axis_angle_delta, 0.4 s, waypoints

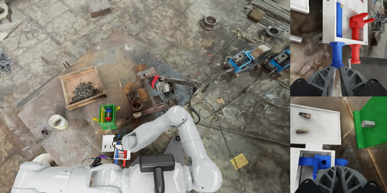R 256 208 60, 30 40 -87, 95 -9 29, 2. L 65 254 53, 16 -71 -68, -7 -70 71, 4. Camera 51 39 1213, 41 -2 -91, -5 -100 -1

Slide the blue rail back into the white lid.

right position: 0.4 -0.1 0.5; rotation: -0.71 0.51 -0.48 0.1; gripper: 1.7
left position: -0.8 1.4 2.1; rotation: -0.13 -0.57 -0.81 1.6; gripper: 1.9
